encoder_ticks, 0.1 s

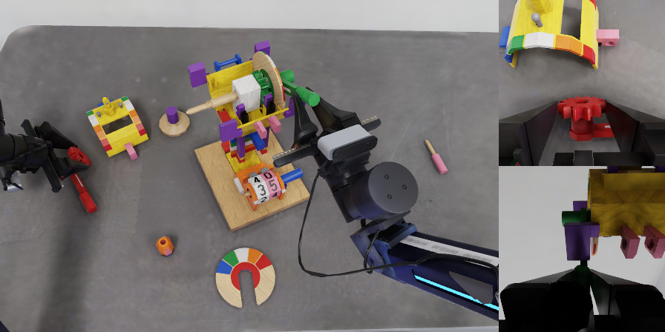R joints 32 86 33 68 7 -2, 376 -89 280, 88 42 23, -43 90 1, 18. L joints 20 113 72 -32 35 -109, 419 342 32, 38 -47 -80, -82 -57 -6, 53. Camera 8 -2 700, 51 -2 -86, 0 -100 2
2414,3023,2422,2821,2125,2022,18,2276,3336,2871,1684,2448,813,53

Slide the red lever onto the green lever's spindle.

2414,3023,2422,2821,2125,2022,0,2275,3308,2900,1623,2443,813,11
